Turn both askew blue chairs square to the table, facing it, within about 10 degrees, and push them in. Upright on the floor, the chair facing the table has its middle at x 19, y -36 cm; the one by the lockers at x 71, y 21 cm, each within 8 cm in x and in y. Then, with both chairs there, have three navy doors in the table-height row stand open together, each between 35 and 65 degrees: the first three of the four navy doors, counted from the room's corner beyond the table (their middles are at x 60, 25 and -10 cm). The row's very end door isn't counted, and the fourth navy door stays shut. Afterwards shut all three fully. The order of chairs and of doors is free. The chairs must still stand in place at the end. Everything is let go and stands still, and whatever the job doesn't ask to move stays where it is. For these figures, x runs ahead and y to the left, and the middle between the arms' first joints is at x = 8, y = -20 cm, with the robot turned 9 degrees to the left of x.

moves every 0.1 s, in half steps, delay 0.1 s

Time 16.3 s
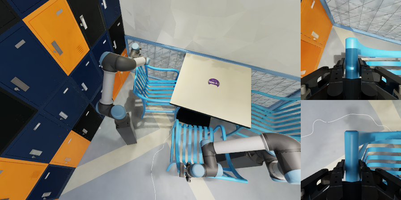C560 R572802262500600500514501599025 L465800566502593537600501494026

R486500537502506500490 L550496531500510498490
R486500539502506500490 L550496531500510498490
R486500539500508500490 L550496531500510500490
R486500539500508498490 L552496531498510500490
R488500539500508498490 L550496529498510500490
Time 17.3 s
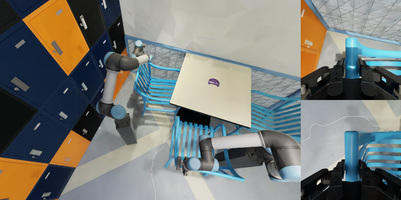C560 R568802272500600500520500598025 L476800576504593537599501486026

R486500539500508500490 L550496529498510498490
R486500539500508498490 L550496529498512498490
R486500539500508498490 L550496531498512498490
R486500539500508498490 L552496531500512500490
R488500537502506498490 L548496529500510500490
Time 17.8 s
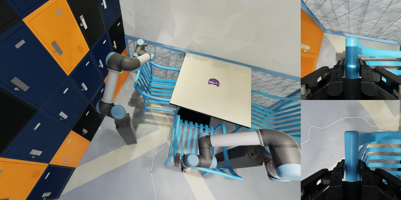C560 R565802277500600500523501597025 L481800581506593536598501482026

R488502537502506500490 L548494529500510500490
R488502539502506500490 L548494529500510498490
R488502539502506500490 L550494531500510498490
R485500541502508500490 L550494531500510498490
R486500539500508498490 L548494531500510498490
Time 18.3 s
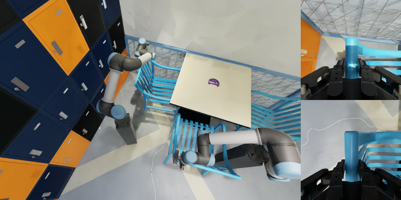C560 R564802281500600500526500597025 L486801585508593536597501477026

R486500539500508498490 L548492531500510498490
R486500539500508498490 L548492531500510498490
R488500539500508500490 L548490533500510500490
R488500539502506500490 L550490533500510500490
R488500537502506500490 L546488533500510500490
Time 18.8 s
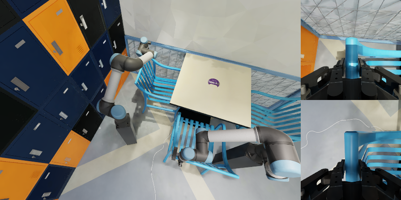C560 R561802286500600499529501596025 L492801590509593535596500473026

R488500537502506500490 L546490533502510498490
R486500539502506498490 L546490533502510498490
R486500539502508498490 L546490533502510498490
R485502541500508498490 L546492535502510498490
R488502539500508498490 L544490533502510498490
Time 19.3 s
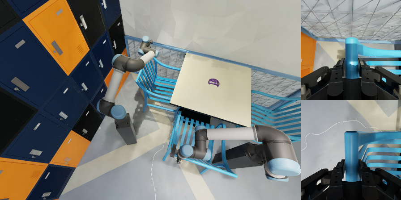C560 R559802291500600500532500595025 L497802595511593534595500469026

R492506532 L536500526502508498490
R495508522 L527508518502506498490
R497508516502502500523 L519506511502504498522
R499506510502502500523 L516502505502504500522
R501506508502502500523 L514500501500502500522
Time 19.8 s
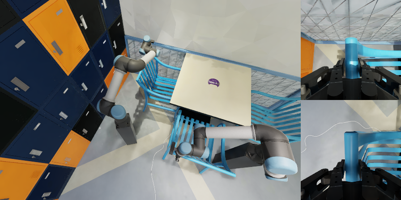C560 R558802294500600500534501594026 L501803598512593535594500467026

R503504508502502498523 L512498499500502500522
R504504506500502498518 L512498499500502500515
R502504504 L508498500
R502502502 L506498500
R500502502
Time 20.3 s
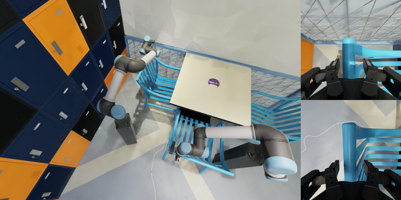C560 R558803295500600500534500594048 L502804598512593535594500466048

hold
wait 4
R498470498 L495474492
R498442498 L491448481
R498430498500498500537 L489436477502516506500
R500424498500498502537 L488428475505532510500
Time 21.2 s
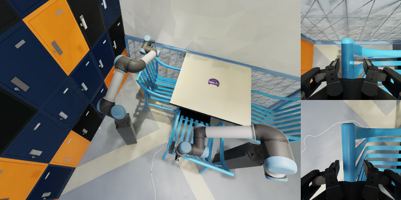C560 R558801295501600500535500594048 L502802598512593534594501465048

R500426498502498502537 L490428475507546516500
R500428498502500502537 L490430475509556521500
R500430498502500502525 L491432477509560523500
R500432498500500502511 L491434477509564523500
R500446498 L493446484507548518500
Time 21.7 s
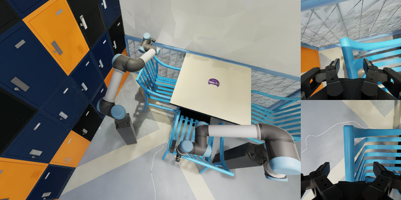C560 R558791296501600500535500594085 L501793594512593534583509445048

R500460498 L495460488505534512500
R500474498 L497472492504520506500
R500482498 L498480494502510504500
R500488500 L498484496
R498494500 L498488498
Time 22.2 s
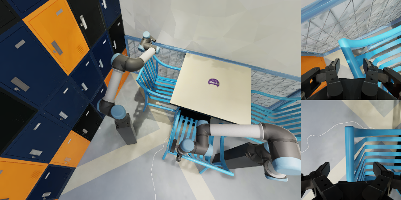C560 R558786295500600500534500594085 L500789593512593534571516432048

L500490498
L500492498
R500504500 L500496500
R500504500
R500504500
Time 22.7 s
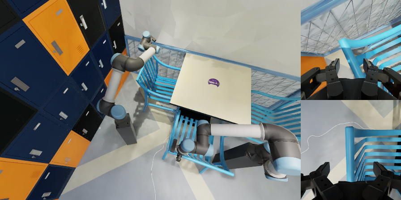C560 R558785295500600500534500594085 L500787592512593534571516431048

R500504500
R502506500
R502506500
R502506500
R502504500
R502504500
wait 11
L494496500
L478490499502502502500
L450480497502504504500
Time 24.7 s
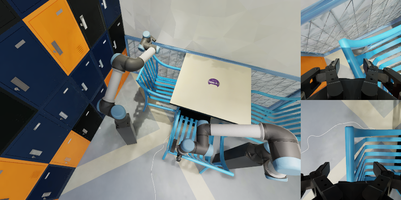C560 R558786295500600500534500594085 L500787593512593534571516431048

L414466493503508508500
L376448488505512510500
L339432480505514514500
L304418470505518518500
L270408454505520522500
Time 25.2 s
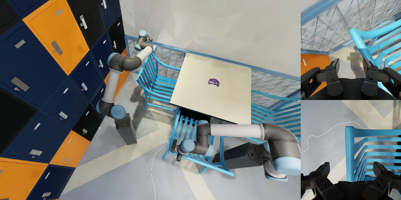C560 R558786295500600500534500594085 L487783592510593535567520428048

L314424458505518518500
L295422443503520520500
L274418426502522524500
L316432436503518518500
L287424413503520522500
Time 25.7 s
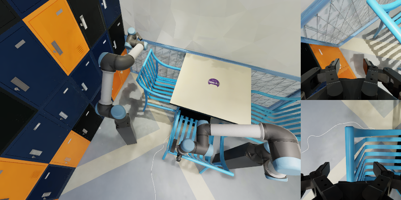C560 R558786295500600500534500594085 L456772585503593536556528422048

L263420387500524526500
L308434404501520522500
L281430374498522526500
L263428345496526528500
L310442368497520522500
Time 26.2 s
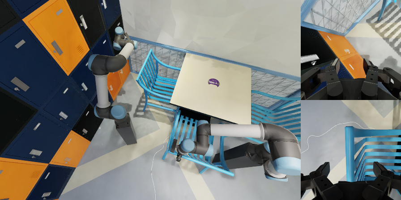C560 R558786295500600500534500594085 L424762571496593536544534417048

L288440336494524526500
L346456372497518520500
L324454337495522524500
L306456298492526528500
L342464330493522524500
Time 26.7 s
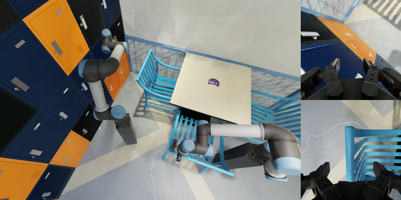C560 R558786295500600500534500594085 L395755550489593535529537412048

L329466293490526525500
L328472265486528527500
L366478305489524521500
L362484275486526525500
L367492251484528525500
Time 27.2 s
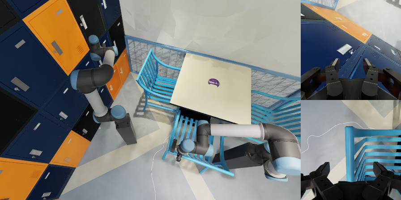C560 R558786295500600500534500594085 L370750520481593532512534407048

L398496297487522521500
L402504271483524523500
L411512254481526523500
L432512301485522517500
L438518282483524519500
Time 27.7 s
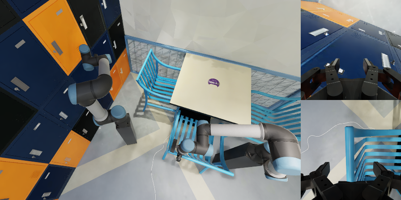C560 R558786295500600500534500594085 L353750487474593527496527404048

L448526272481524519500
L455534257479526519500
L464542249477526519500
L475548256475526518500
L488550273477526517500
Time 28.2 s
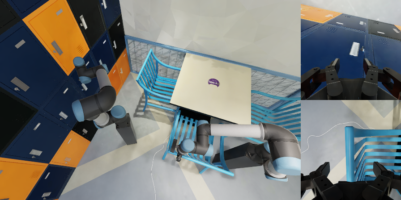C560 R558786295500600500534500594085 L345754453469592522481516403048

L497550295477522515500
L503548324481520511500
L507544352483516509500
L509536384486514507500
L509528416490510505500
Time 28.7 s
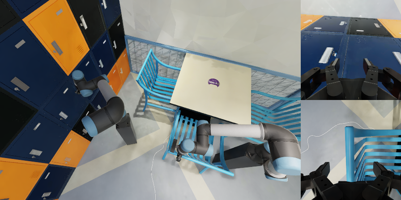C560 R558786295500600500534500594085 L344761424464592515469504405048

L507518446494506504500
L506512466
L503506480
L503504488
L502502492
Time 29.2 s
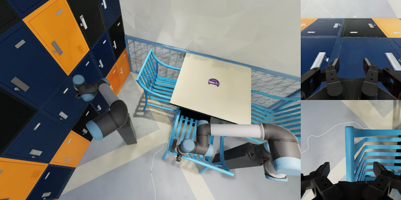C560 R558786295500600500534500594085 L345763416463592513466500406048

L502502494
L500502496
hold
hold
hold
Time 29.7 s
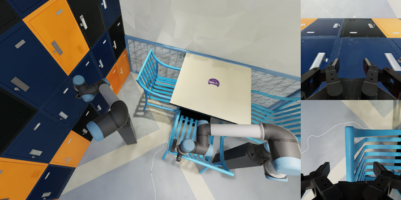C560 R558786295500600500534500594085 L345764415463592513466500406048

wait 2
L494502498
L473510490498500498500
L441522476
L405538454498500496500
L368556428
L338576394500500496500
L320594359
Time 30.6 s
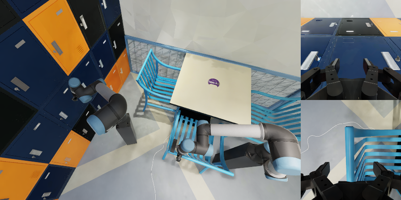C560 R558786295500600500534500594085 L337767412464592512466499406048

L357578381
L361588357
L372596338502502502500
L381602322
L397598325502502504500
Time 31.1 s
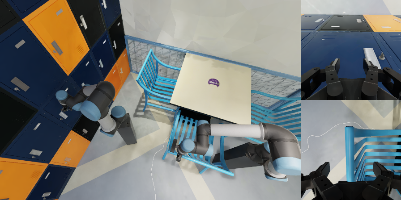C560 R558786295500600500534500594085 L313781390465593512466500406048

L423580355
L450554401
L470532442
L484516471
L489508487
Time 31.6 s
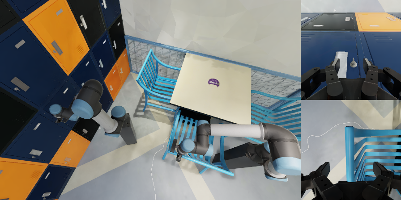C560 R558786295500600500534500594085 L302792370464592513465500406048

L492504496
L494502500
L496500502
hold
hold
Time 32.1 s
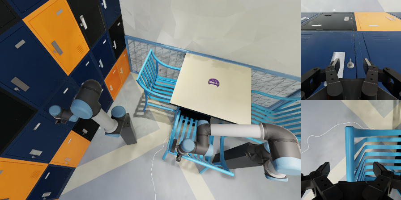C560 R558786295500600500534500594085 L301793369464592513465500406048

hold
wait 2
L498508502500500500491
L494514504500500500491
L492518503500500500491
L490522505
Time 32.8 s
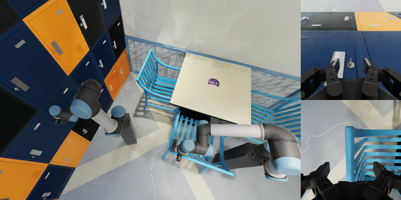C560 R558786295500600500534500594085 L301793369464592513465500406044

L488522505500500500489
L488522505500500500489
L490522503500500502489
L490520503
L490518503
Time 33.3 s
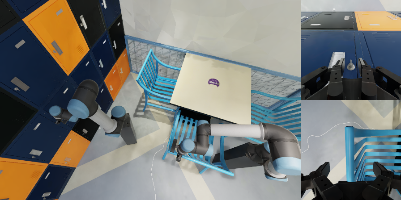C560 R558786295500600500534500594085 L299797370464592514465500406028

L492518503
L494516504
L494514502
L494512502
L494510502500500500495
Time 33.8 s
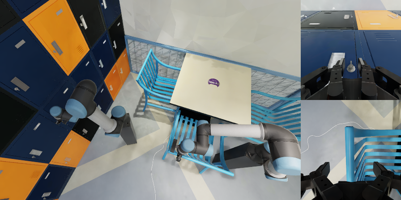C560 R558786295500600500534500594085 L298799371463592514465500406028

L496510502500500500495
L496510502500500500495
L496508502
L496508502
L496508502
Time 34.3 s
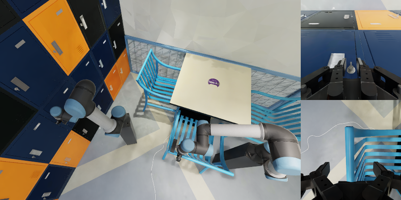C560 R558786295500600500534500594085 L297800371463592514465500406023

L496508502
L496508502
L496508502
L496508502
L496506502
